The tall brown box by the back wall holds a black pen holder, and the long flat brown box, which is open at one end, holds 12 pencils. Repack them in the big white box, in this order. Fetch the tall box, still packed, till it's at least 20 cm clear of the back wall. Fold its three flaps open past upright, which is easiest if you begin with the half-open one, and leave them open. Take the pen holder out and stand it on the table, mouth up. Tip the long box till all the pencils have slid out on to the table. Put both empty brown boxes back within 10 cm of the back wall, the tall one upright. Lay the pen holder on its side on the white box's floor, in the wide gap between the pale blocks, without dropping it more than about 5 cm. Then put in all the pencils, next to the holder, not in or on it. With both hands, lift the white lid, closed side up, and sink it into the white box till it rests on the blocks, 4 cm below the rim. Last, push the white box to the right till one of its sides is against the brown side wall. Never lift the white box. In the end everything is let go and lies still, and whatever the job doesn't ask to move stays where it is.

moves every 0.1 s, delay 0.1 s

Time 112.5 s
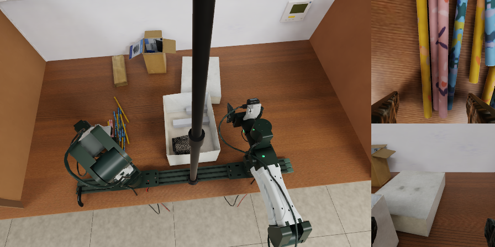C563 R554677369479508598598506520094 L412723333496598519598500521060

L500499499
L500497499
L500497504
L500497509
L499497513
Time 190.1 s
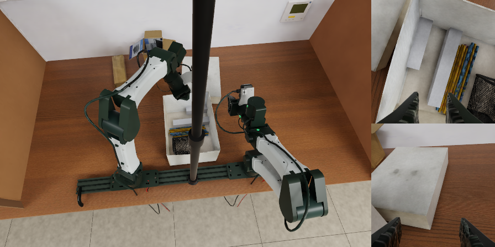C563 R551684383478535591597511519051 L500678377538592503538487409026

R491502539488494507500 L502494545499478487500
R490503539488492508500 L502497544499478487500
R490503539488491509500 L501499544499478487500
R489506538487490509500 L500501543499478487500
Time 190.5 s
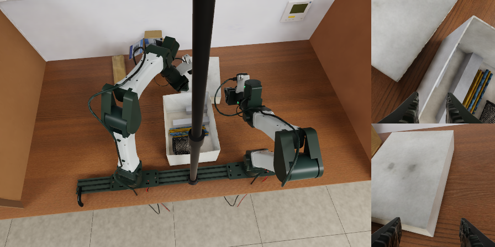C563 R549689396472550582596519521051 L500681390547588511555482418026

R488506538488490509500 L499504541498479488500
R488505539489489509500 L498509540497479488500
R489505539489490509500 L497514538496479489500
R490505539490490508500 L496516537495479489500
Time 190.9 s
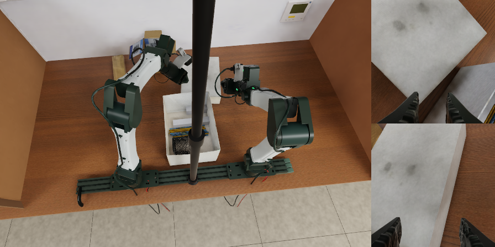C563 R546694408463562569593530523051 L500684404553581523567476430026

R490505539491490507500 L494520535494479489500
R490505539491490506500 L494522534494479489500
R492501527496492505500 L494517522494484492500
R493500525497493504500 L494515519494485493500
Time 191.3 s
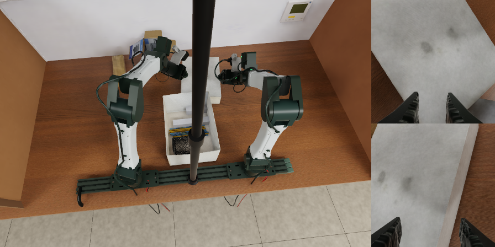C563 R543698420454569557589539525051 L499690416556576533576469443026

R494502522496494504500 L495512521496486493500
R495503526496494504500 L495512523497486493500
R497503518497495503500 L494511516496489494500
R498500510500497502500 L494510513496490495500
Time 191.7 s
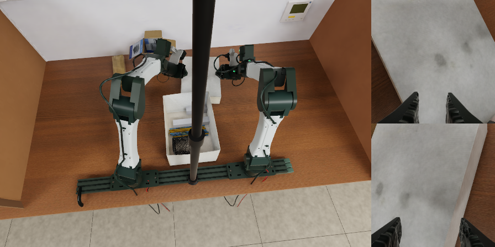C563 R541700426450571550587543526051 L498694422557573538580463453026

R499497506501497502500 L494508512498491495500
R499497504502498502500 L495508512498491496500
R499497504502498501500 L494510510497492496500
R500498504 L494509511497492497500
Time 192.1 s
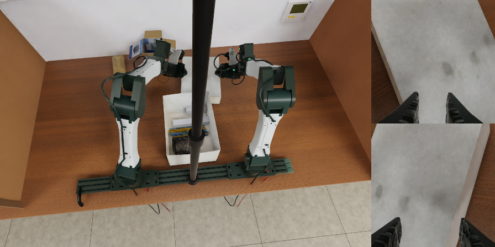C563 R541700427449571549586544526051 L498696425557571541581459458026

R500498504 L493508511498492497500
R500498504 L493507511498492497500
R500499503 L493506510499493497500
L493505508499494498500
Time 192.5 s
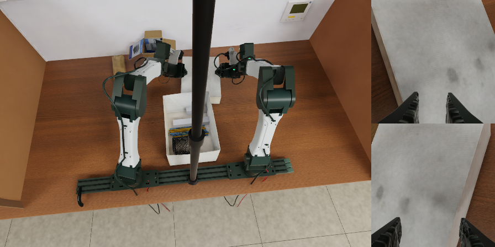C563 R541700428448570549585544527051 L498698427557570543582456462026

L493505506498495499500
L493503505499496500500
L493502505499496500500
L494501505500496500500
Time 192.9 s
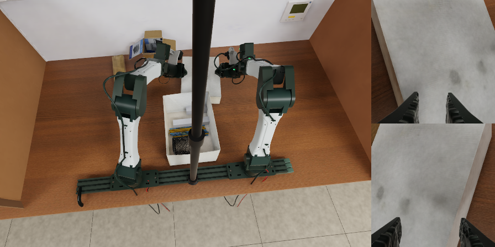C563 R541700428448570549585544528051 L498699428557569544582455464026

L494501505500496500500
L494501505500497500500
L495502503
L497502502
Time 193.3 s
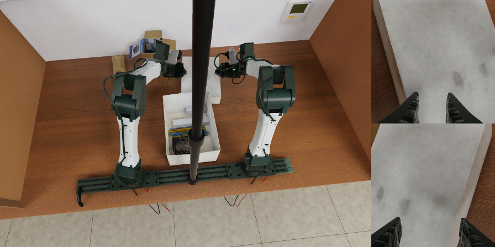C563 R541700428448570549585544528051 L497699429556569545582455466026

hold
hold
hold
hold
R499509500 L502508500500500500524
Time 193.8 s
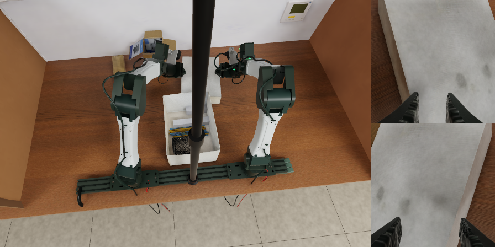C563 R541700428448570549585544528051 L496699429556569546583455467026

R498517500 L503516499500500500524
R498518497 L502516498499500500512
R498523492495500500500 L502518497
R497525490495500500500 L503515498
